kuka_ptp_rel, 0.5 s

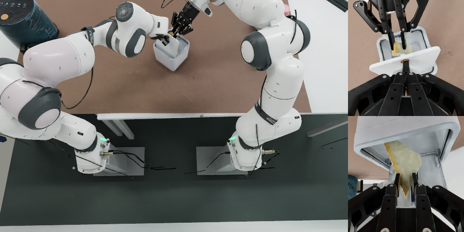R joints 9 23 11 -97 44 96 63, 485 -34 173, -49 60 -63, -81 -58 8, 23. L joints -25 -12 -22 -136 -16 156 25, 435 1 217, 35 -38 -86, -82 -56 -9, 0. Camera -245 -24 1122, 31 -1 -95, -2 -100 0

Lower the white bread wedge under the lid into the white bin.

R: PTP_REL {A1 6.07, A2 -1.62, A3 0.05, A4 -4.36, A5 -11.10, A6 10.15, A7 6.30}
R: GRIP(0.1)
